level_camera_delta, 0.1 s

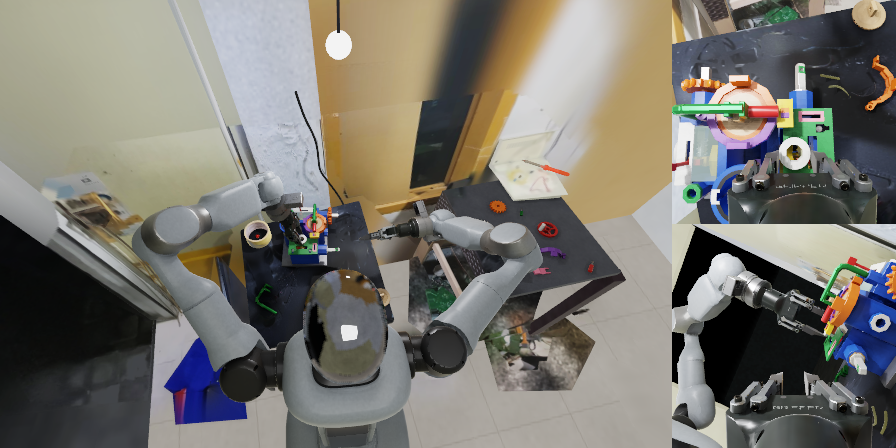R 72 1053 619, -97 -4 -23, -13 91 39, 25. L -149 1101 646, 26 97 0, 0 0 -100, 38. Camera 1247, -2 84 54, 100 2 0

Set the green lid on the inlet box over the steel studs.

R500500500500500500501 L500504501500500500484
